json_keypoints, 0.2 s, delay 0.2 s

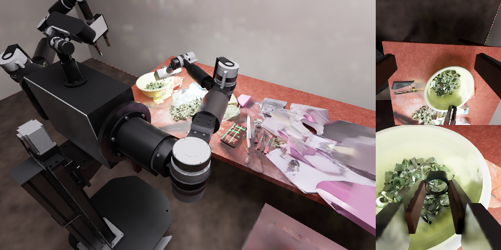R 593 172 137, 36 63 -69, 88 -47 4, 22. L 426 455 314, 21 3 -98, 96 19 21, 74. Camera -273 -624 872, 58 41 -70, 58 -82 0
{"right": {"points": [548.9, 96.8, 219.1, 574.2, 182.1, 136.0, 610.9, 162.5, 137.4]}, "left": {"points": [401.6, 451.3, 431.0, 471.4, 464.2, 323.6, 381.5, 446.0, 303.9]}}

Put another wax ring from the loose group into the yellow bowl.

{"right": {"points": [550.9, 129.4, 187.5, 588.6, 210.8, 107.2, 605.8, 200.5, 107.3]}, "left": {"points": [401.5, 451.2, 430.9, 471.3, 464.2, 323.4, 381.6, 446.1, 303.7]}}
